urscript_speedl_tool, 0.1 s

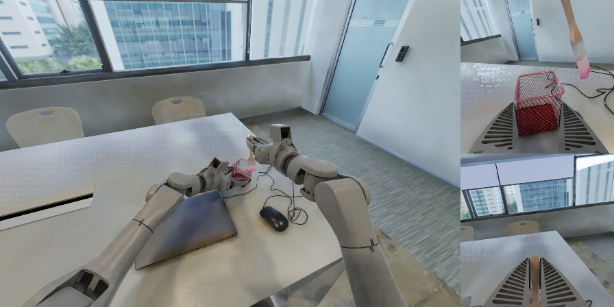R 78 374 615, -36 23 90, 93 10 35, 18. L 35 562 626, 60 44 66, 69 12 -71, 84. Base. Camera 614, 0 58 82, 100 1 0

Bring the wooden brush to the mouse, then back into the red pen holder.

speedl(in_tool([0.013, -0.009, 0.095, 0.01, 0.06, -0.04]), a=5) # right
rq_move(227) # right
speedl(in_tool([0.000, 0.000, 0.000, 0.00, 0.00, 0.00]), a=5) # left
rq_move(89) # left
set_base([0.000, 0.000, 0.00])
